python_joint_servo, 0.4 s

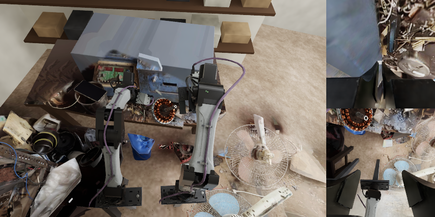R joints -11 86 111 -87 -6 -11, 278 -193 315, 47 2 -88, 2 -100 -1, 87. L joints -6 127 98 -35 -1 98, 536 134 59, 45 -2 -89, -87 23 -44, 7. Camera -112 -42 984, 51 -3 -86, -5 -100 1
right.servo_j([-0.194, 1.503, 1.939, -1.526, -0.109, -0.189])
right.gripper.move(0.087)
left.servo_j([-0.102, 2.208, 1.717, -0.613, -0.025, 1.711])
left.gripper.move(0.007)

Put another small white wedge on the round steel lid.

left.servo_j([-0.072, 2.172, 1.655, -0.718, -0.030, 1.724])
left.gripper.move(0.000)
